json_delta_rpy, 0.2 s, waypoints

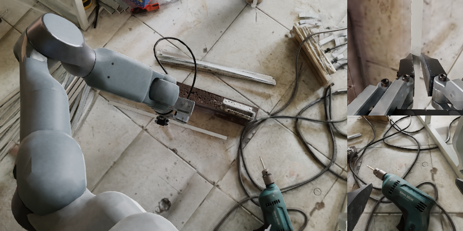R 301 -205 229, 80 14 -58, 16 -99 -3, 101. L 333 288 40, 1 -3 -100, -89 -45 0, 11. Camera 110 35 1441, 17 17 -97, 70 -71 0

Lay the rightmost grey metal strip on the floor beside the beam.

{"left": {"position": {"x": 7.8, "y": -6.5, "z": -11.1}, "rotation": {"roll": 0.4, "pitch": 0.4, "yaw": -0.2}, "grip": 0.04}}
